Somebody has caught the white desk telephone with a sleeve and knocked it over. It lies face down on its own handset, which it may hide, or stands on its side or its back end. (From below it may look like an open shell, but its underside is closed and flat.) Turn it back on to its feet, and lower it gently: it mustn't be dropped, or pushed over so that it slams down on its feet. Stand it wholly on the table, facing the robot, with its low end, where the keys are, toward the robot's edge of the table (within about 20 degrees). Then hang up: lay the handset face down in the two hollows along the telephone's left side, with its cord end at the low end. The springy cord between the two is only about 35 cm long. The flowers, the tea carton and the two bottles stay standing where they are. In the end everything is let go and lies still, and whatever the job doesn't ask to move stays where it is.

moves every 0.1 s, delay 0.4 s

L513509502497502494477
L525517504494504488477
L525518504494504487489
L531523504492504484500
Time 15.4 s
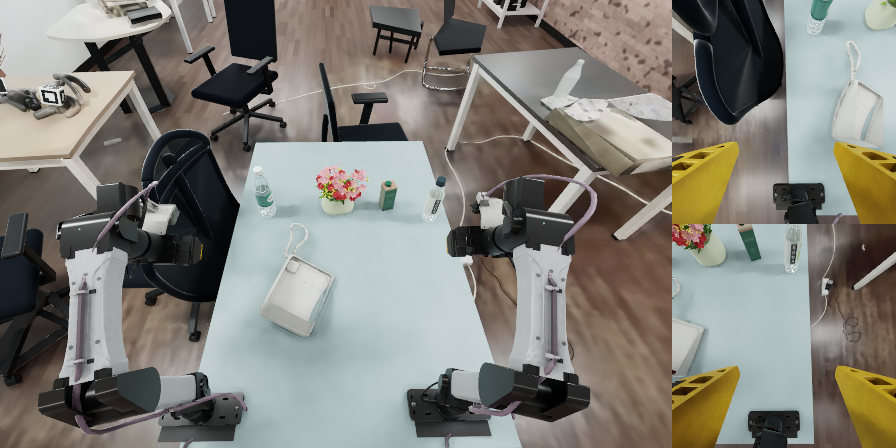C551 R582648356501587549600499501094 L403650352499589546600501500094

L536524505492505482500
L530519504493504484500
L531521506493504483500
L534523507493505481500
L529519505494504484500
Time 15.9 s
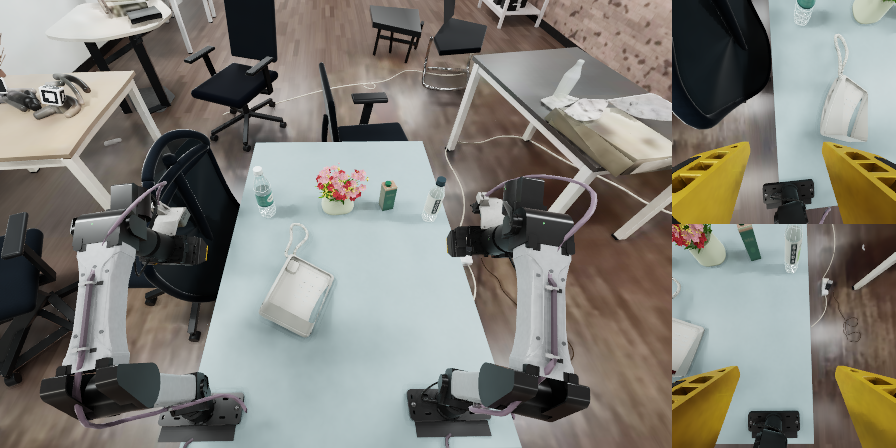C551 R582648356501587549600499501094 L410655353511591540599490496071

L530520505493504482500
L533522506493505480500
L537527507491506477500
L538530507489507476500
L537529507489507475500
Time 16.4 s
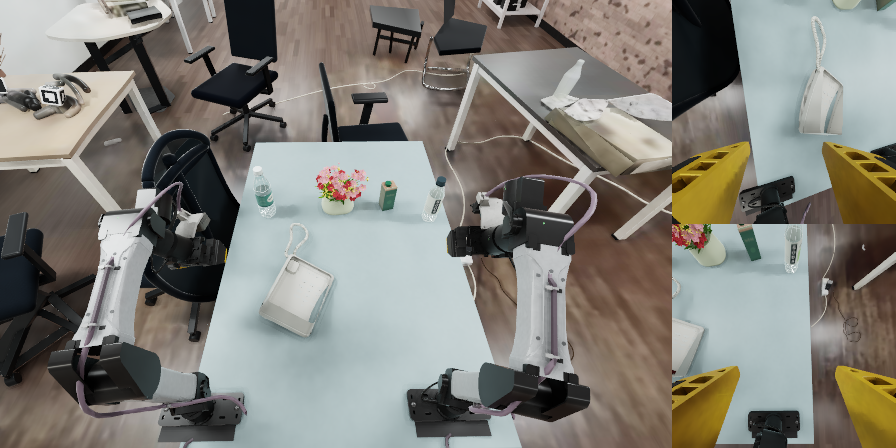C551 R582648356501587549600499501094 L420664356530590531595471493071

L537527507490507475500
L535527507490507474500
L534526507491508474500
L532526507492508474500
L531526507492508474500
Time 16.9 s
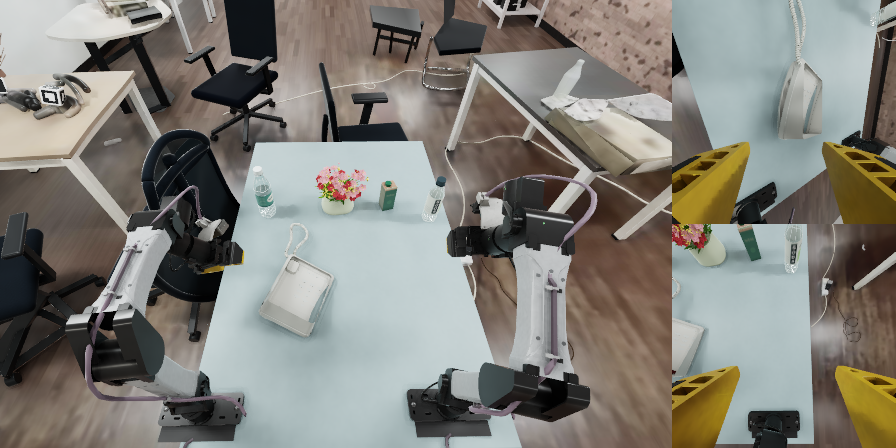C551 R582648356501587549600499501094 L431676360553583517585447493071

L523515504496506480500
L520513504497506481500
L518510505498505482500
L517513507497505482500
L514506506500504487500
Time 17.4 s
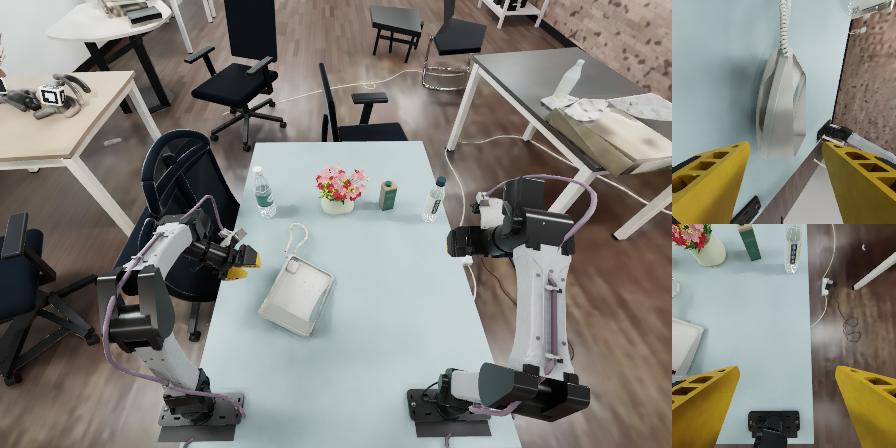C551 R582648356501587549600499501094 L441690364575567501567425498071

L512501507502503488500
L511498508502503489500
L510502507500503489500
L509503506500503490500
L509502506501502490500
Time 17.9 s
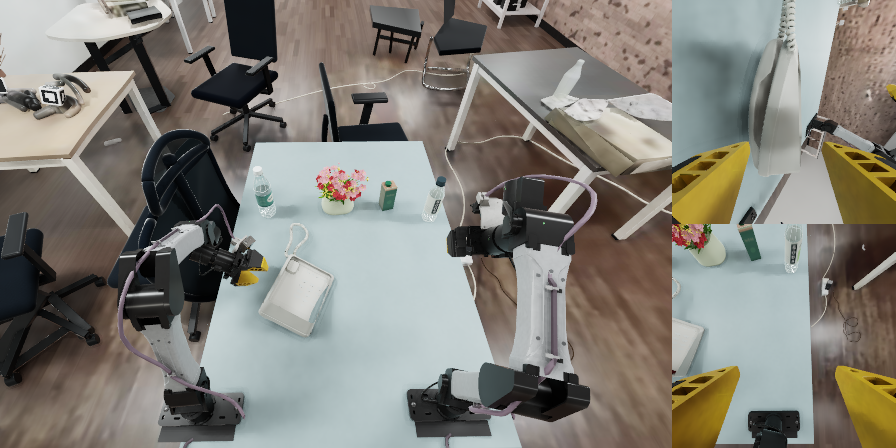C551 R582648356501587549600499501094 L445697365584554494554416501071

L508501507502502490500
L508501506501502490500
L507500506502501492500
L506498505503501494500
L506495505503500495500
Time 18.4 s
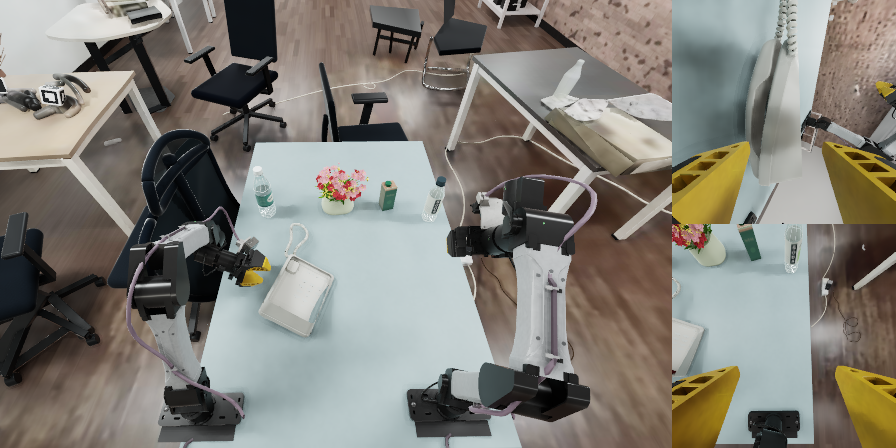C551 R582648356501587549600499501094 L447700366588546490546411502071

L505495504503500495500
L505496504502500496500
L504497503502500496500
L504497503501500497500
L502498502
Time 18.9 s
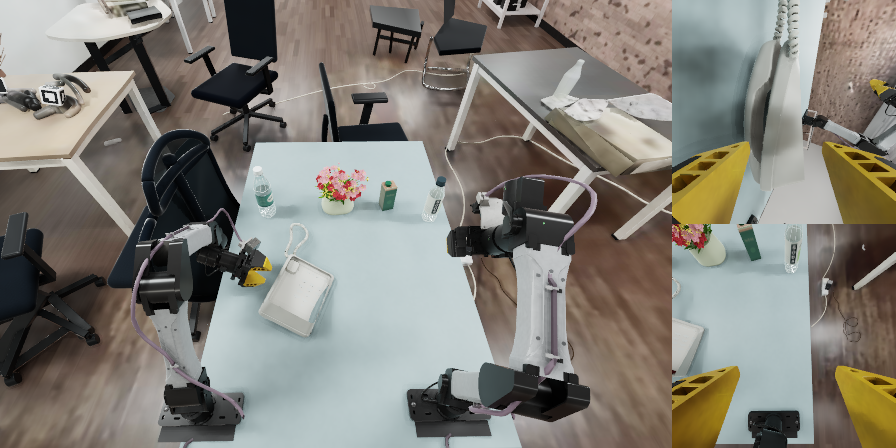C551 R582648356501587549600499501094 L448702367590542488542409502071

L501499501
hold
hold
hold
L508503495497506500500
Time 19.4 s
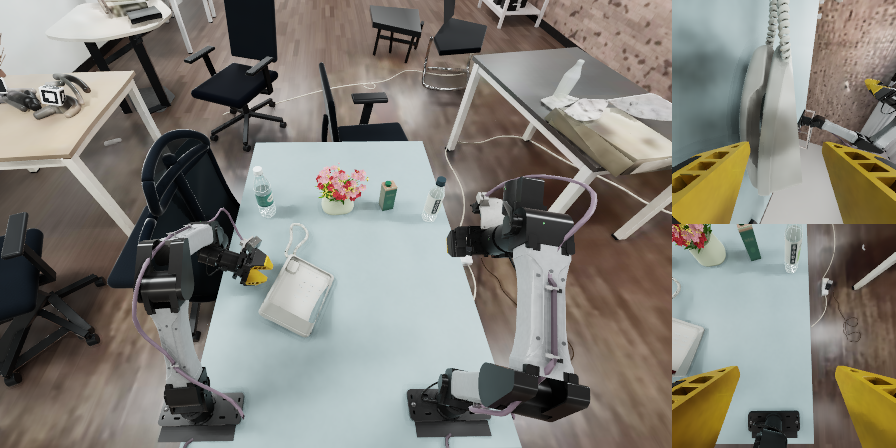C551 R582648356501587549600499501094 L449701368591539489539408500071

L515506491495512499500
L514508492497512499500
L512509494501510500500
L509506495502508501500
L506504496502506501500
L506505495501505502500
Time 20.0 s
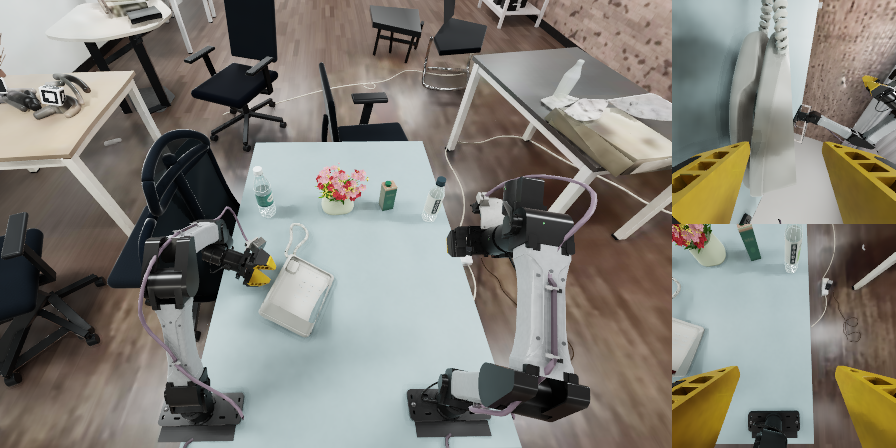C551 R582648356501587549600499501094 L452701366591536481537407505071

L505505494500504502500
L505505495500504502500
L506505495499504502500
L506505495499503502500
L506505495499503502500
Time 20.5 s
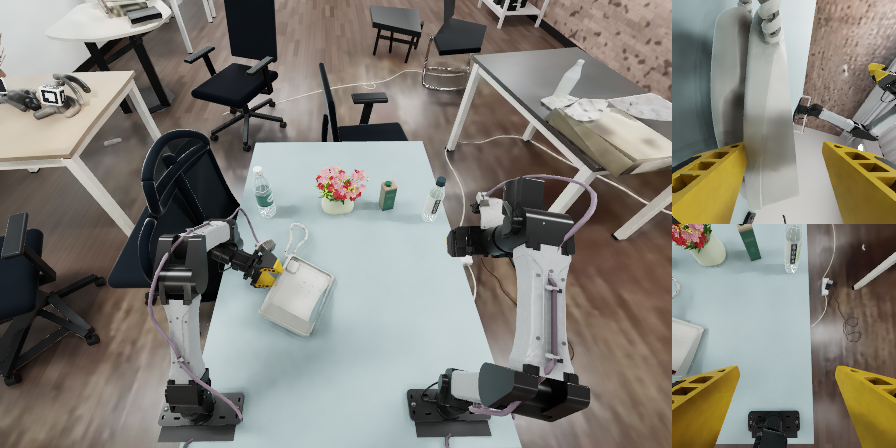C551 R582648356501587549600499501094 L457702365590534474536407501071

L504504496499502502500
L502504498
L501503498
L500503498
L500503499
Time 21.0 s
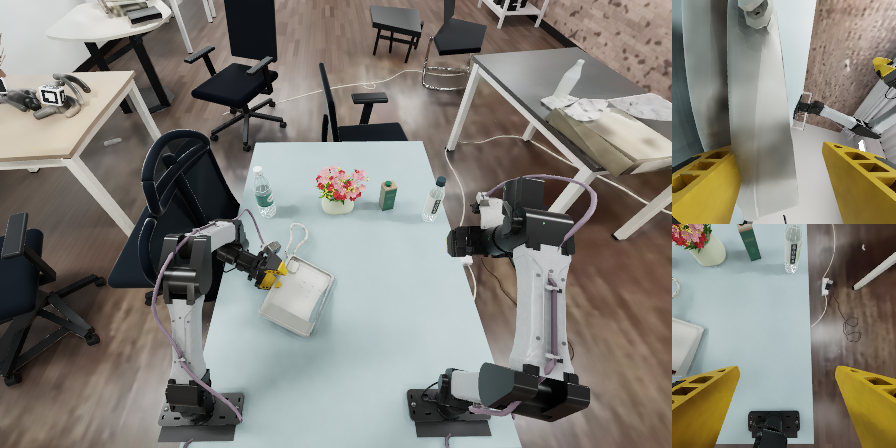C551 R582648356501587549600499501094 L460703363589534470536407500071

L500503499
L500503499
L499503499
L498502499
L498502498
L499502499
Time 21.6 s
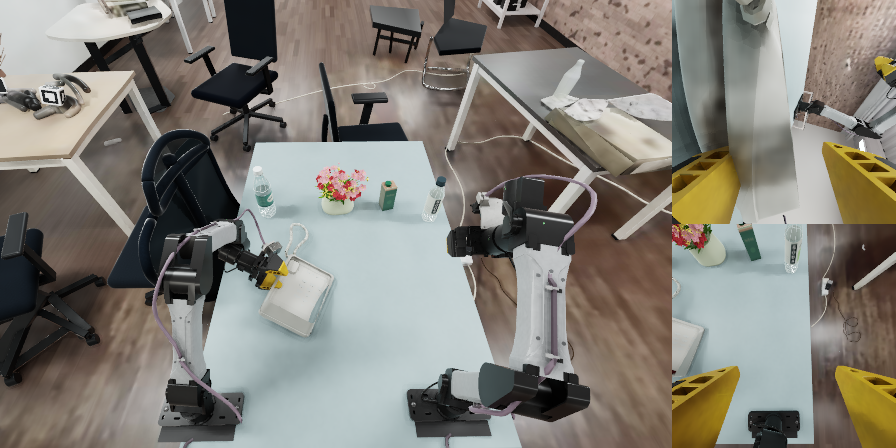C551 R582648356501587549600499501094 L461703363589535469536407500071

L499501499
hold
hold
L499500499500500500460
L499500499500500500460
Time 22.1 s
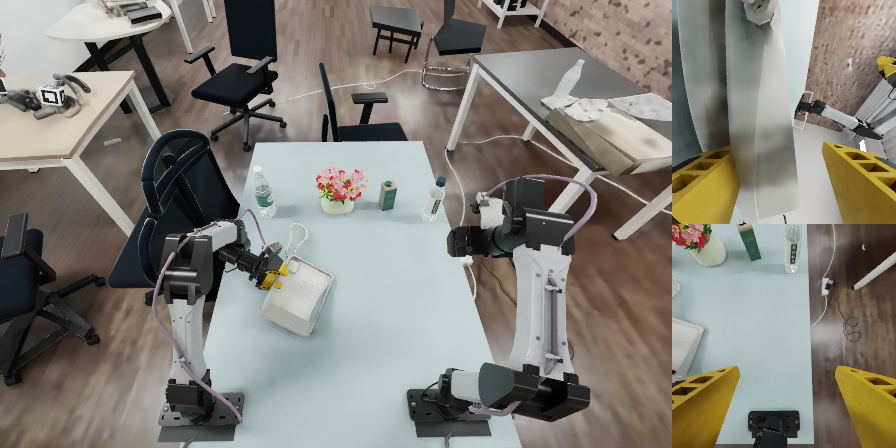C551 R582648356501587549600499501094 L461703363588535469537407500071

L500498500499500499460
L501498500499500499460
L501498500500500499460
L501498500500499499460
L501498500
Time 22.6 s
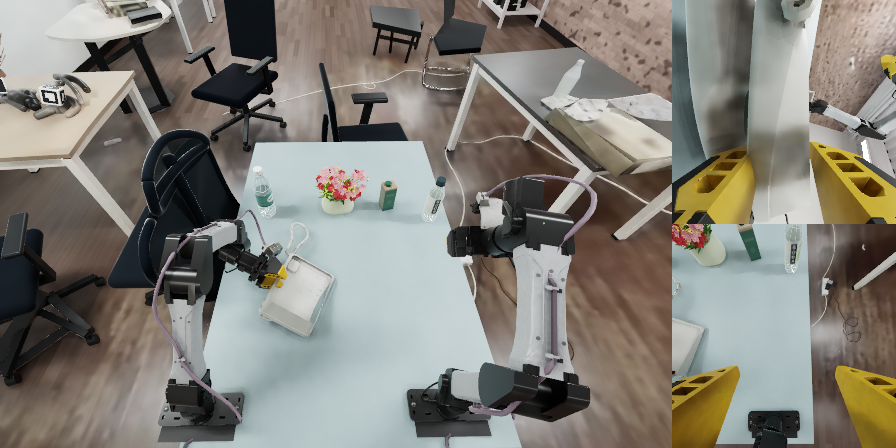C551 R582648356501587549600499501094 L460704363588537468538408500045

hold
L505491496502501503490
L508484493505503508490
L512476490509505512490
L515471487512508516490
L516468485512509517490
L515467486513509517490
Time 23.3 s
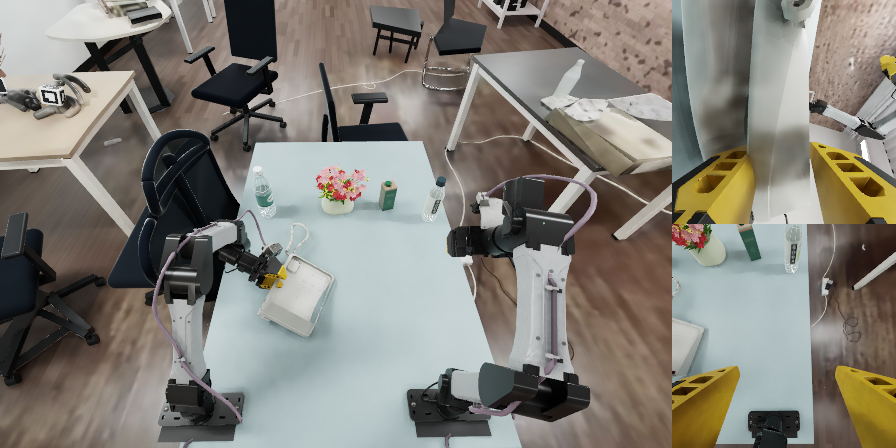C551 R582648356501587549600499501094 L460704363588537469539408500045

L514467490516509515490
L516465494519510514490
L516465496521511512490
L516465496522512511490
L515466497522513509490
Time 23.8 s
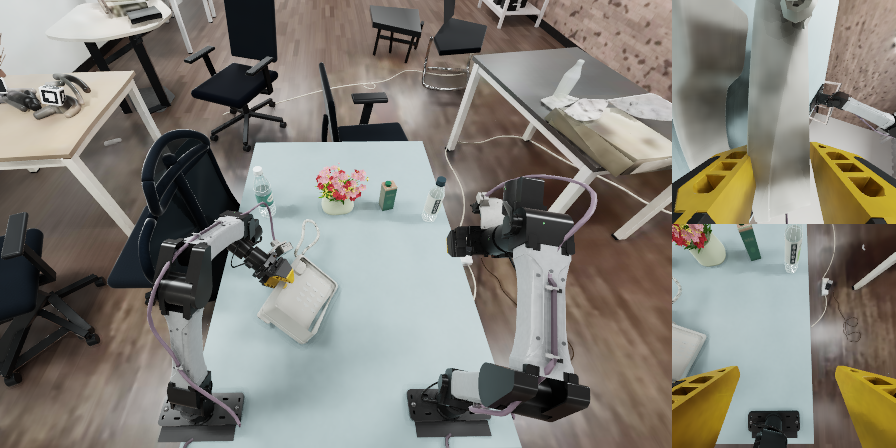C551 R582648356501587549600499501094 L466698357574557463555418484045

L514466498523513508490
L514466500525514507490
L514466501526516506490
L514467502527517504490
L514467504527518502490
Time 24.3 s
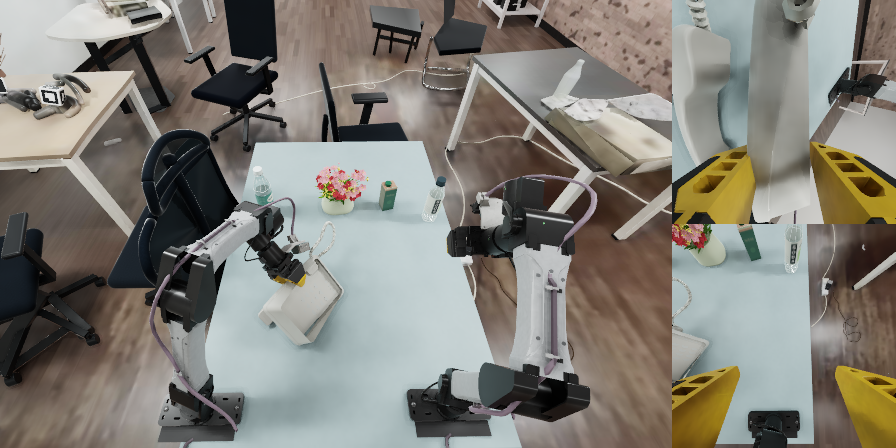C551 R582648356501587549600499501094 L473692353555575462563433460045

L514468506527519501490
L515469508528520500490
L516471508527521499490
L518473506525521498490
L519475507524522498490
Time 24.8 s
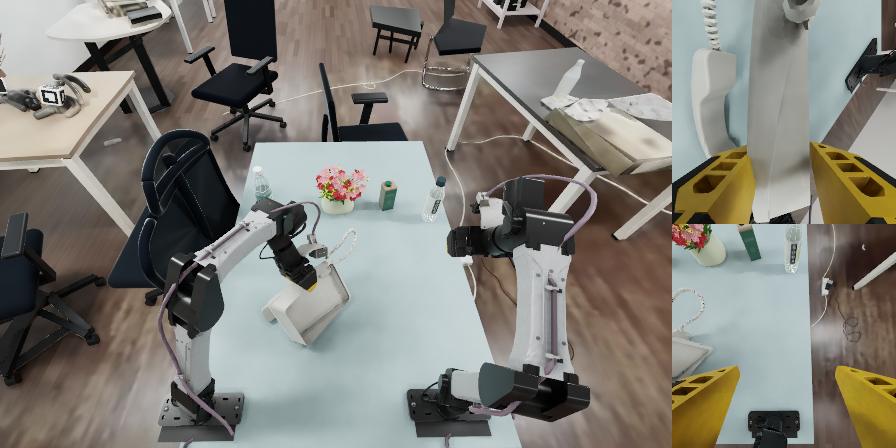C551 R582648356501587549600499501094 L480688349538586467558450436045

L520477507522522497490
L522479508521523497490
L522484508520523498490
L521486508518522498490
L519485508517519498490
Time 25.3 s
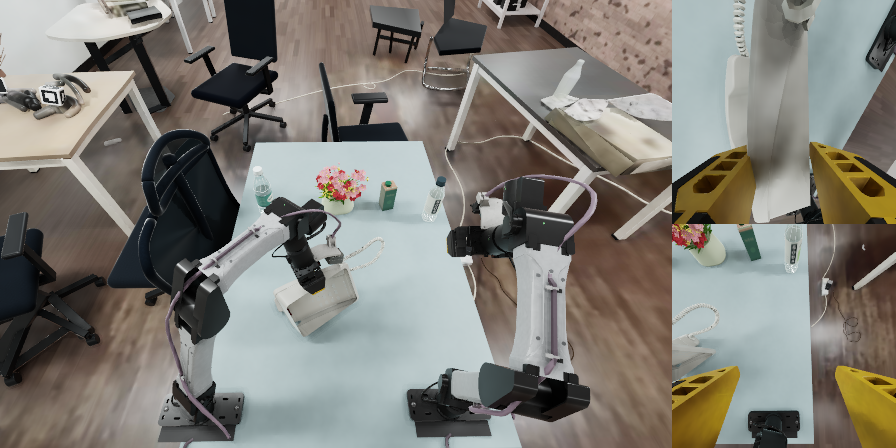C551 R582648356501587549600499501094 L486684349526594479538470413045

L516483509516516497490
L512482509513511496490
L511482509512510496490
L513483510512510496490
L515483510513512496490
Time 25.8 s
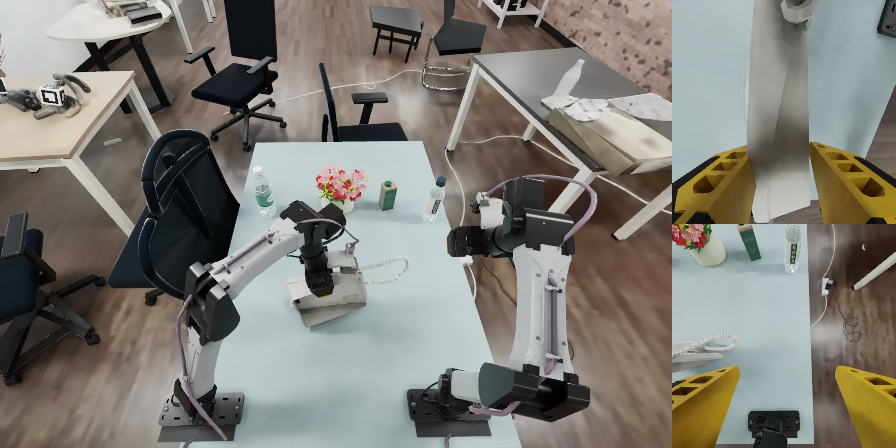C551 R582648356501587549600499501094 L492684348519597487513484402045

L516483509513512496490
L513482509512509496490
L510481510511506495490
L507481510510503495490
L507481511509502495490
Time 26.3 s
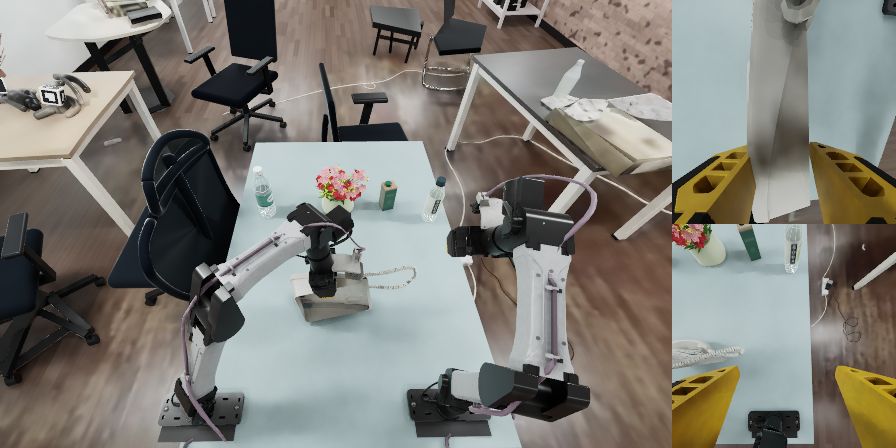C551 R582648356501587549600499501094 L495685348516598490500490401045

L507481510509501495490
L507481510509501494490
L506484508507501495490
L504485505505501496490
L502487502504500497490
